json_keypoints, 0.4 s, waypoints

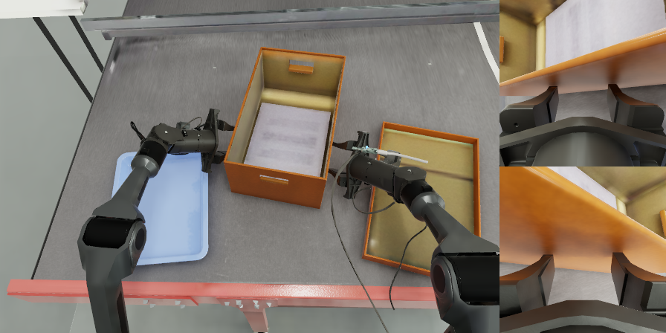R 483 -172 96, 66 51 -56, 71 -19 68, 60. L 546 100 95, 43 -64 -64, -71 19 -68, 60. Camera 0 -16 867, 51 7 -85, 2 -100 -7
{"right": {"points": [404.5, -232.5, 163.1, 454.9, -164.2, 69.3, 512.1, -179.0, 123.4]}, "left": {"points": [494.3, 176.3, 171.3, 517.8, 107.7, 67.6, 575.0, 92.2, 122.1]}}

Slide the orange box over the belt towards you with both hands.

{"right": {"points": [358.7, -215.8, 161.4, 396.9, -138.9, 68.6, 455.5, -144.4, 122.6]}, "left": {"points": [410.7, 156.0, 168.8, 428.2, 83.4, 66.6, 487.8, 69.0, 118.8]}}
